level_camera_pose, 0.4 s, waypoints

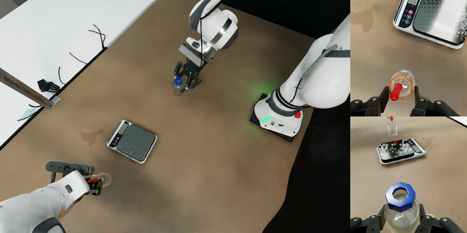R 17 663 422, -58 63 -51, -67 -1 74, 55. L -302 647 2, 3 97 23, 99 -1 -12, 45. Camera 762, 0 93 38, 100 0 0
R504666355442563449433499574055 L424662250503597523599499488045

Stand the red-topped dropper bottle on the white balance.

R480665327454563438419500559014
